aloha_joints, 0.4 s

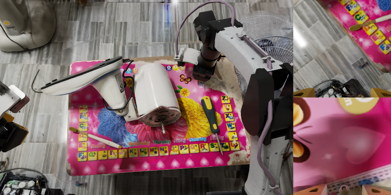R joints 10 134 106 -64 1 -59, 437 -163 14, -1 -2 -100, 94 -34 -1, 26. L joints 38 82 86 -91 20 78, 219 344 233, 25 -22 -94, -63 -77 1, 40. Camera 97 46 739, 33 -1 -94, -4 -100 0
[0.672, 1.424, 1.501, -1.590, 0.345, 1.353, 0.43, 0.176, 2.332, 1.853, -1.112, 0.022, -1.037, 0.27]

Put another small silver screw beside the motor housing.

[0.672, 1.424, 1.501, -1.590, 0.345, 1.353, 0.43, 0.175, 2.324, 1.842, -1.101, 0.020, -1.038, 0.00]
